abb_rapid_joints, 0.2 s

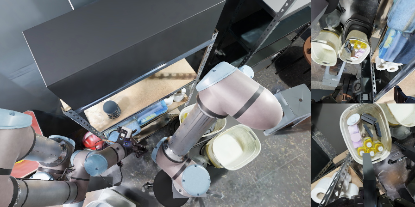R joints 45 -59 115 -133 -76 -130, 475 -504 -53, 2 34 -94, -99 10 2, 20. L joints -11 -83 160 -200 -56 -41, 209 -87 92, 47 -56 -69, 77 64 0, 88. Camera 14 -145 1057, 36 -2 -93, -5 -100 0
T_ROB_R: MoveAbsJ [44.8,-58.9,115.1,-132.7,-76.1,-130.5], vmax, fine, tool0;
T_ROB_R: g_MoveTo 20.2;
T_ROB_L: MoveAbsJ [-11.4,-82.9,160.0,-199.6,-55.8,-40.6], vmax, fine, tool0;
T_ROB_L: g_MoveTo 87.6;

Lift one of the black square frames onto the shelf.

T_ROB_R: MoveAbsJ [48.0,-75.0,123.2,-128.8,-73.3,-118.1], vmax, fine, tool0;
T_ROB_R: g_MoveTo 0.3;
T_ROB_L: g_MoveTo 87.4;
